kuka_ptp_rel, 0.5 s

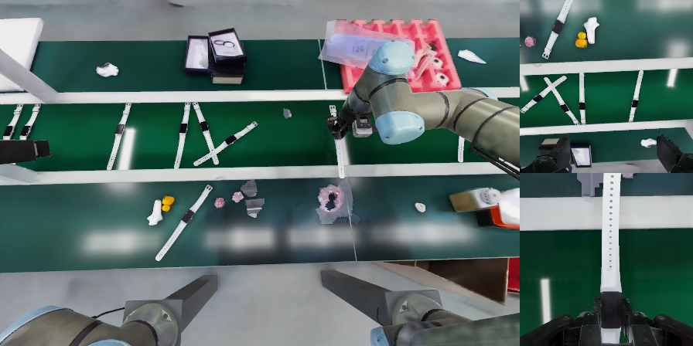R joints 94 -67 103 -126 -91 5, 573 -207 66, 0 0 -100, 2 100 0, 23. L joints 72 -126 113 -103 -82 -14, 374 435 409, 46 1 -89, 2 100 2, 88. Camera 229 78 709, 31 -2 -95, -3 -100 2

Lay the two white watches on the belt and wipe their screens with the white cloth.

R: PTP_REL {A1 -9.13, A2 3.90, A3 -4.54, A4 0.64, A5 0.03, A6 -9.92}
R: GRIP(0.1)
